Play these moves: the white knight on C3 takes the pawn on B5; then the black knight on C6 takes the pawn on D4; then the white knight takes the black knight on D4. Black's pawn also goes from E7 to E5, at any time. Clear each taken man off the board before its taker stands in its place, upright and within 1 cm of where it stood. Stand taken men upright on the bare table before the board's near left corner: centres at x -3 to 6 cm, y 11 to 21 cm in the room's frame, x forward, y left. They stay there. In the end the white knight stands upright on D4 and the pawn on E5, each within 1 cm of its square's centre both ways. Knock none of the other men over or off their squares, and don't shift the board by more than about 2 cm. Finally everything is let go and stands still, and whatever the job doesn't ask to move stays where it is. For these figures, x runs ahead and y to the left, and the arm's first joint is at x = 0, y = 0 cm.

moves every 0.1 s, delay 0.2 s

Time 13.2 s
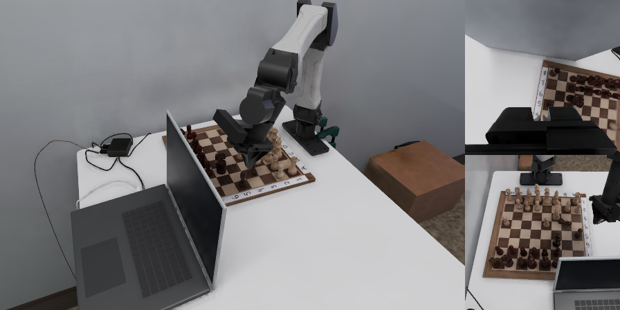C538 R510632407458590488449488585005

R500493503
R500496502
R500499502
R500501502
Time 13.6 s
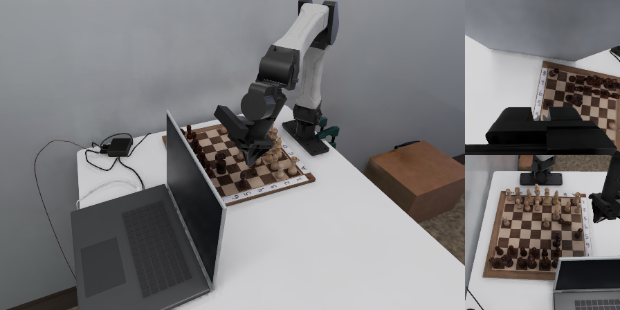C538 R510630407457589486449489585005

R500502502
R500502504502497498524
R501502506502493496524
R504502512505482492514
